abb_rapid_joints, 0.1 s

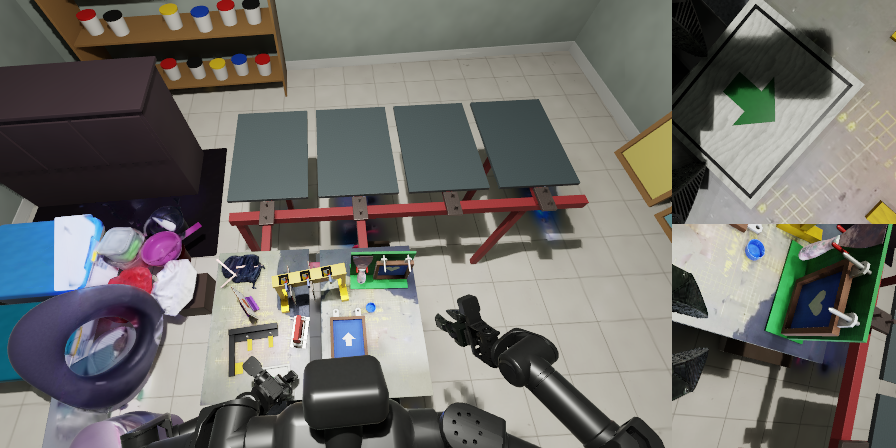R joints -82 -116 99 -144 -89 36 -14, 313 -353 232, 55 17 -82, 29 -96 0, 29. L joints 16 64 -52 -133 115 -22 67, 115 217 -10, -1 -1 -100, 72 -69 0, 90. Camera 66 -2 1351, 48 0 -88, -4 -100 -2
T_ROB_R: MoveAbsJ [-81.8,-115.9,99.2,-143.6,-89.3,36.0,-14.5], vmax, fine, tool0;
T_ROB_R: g_MoveTo 29.3;
T_ROB_L: MoveAbsJ [15.5,63.7,-51.8,-132.6,114.7,-22.2,67.1], vmax, fine, tool0;
T_ROB_L: g_MoveTo 89.6;

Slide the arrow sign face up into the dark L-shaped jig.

T_ROB_R: g_MoveTo 29.6;
T_ROB_L: MoveAbsJ [14.9,64.4,-51.0,-132.4,115.9,-21.7,66.8], vmax, fine, tool0;
T_ROB_L: g_MoveTo 89.3;
